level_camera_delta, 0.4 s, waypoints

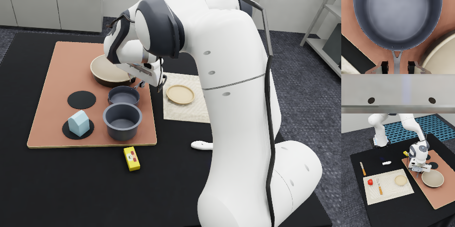R -35 662 845, 0 100 0, -85 0 52, 33. Camera 727, 10 69 72, 99 -15 0

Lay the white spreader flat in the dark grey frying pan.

R557454443499526499528
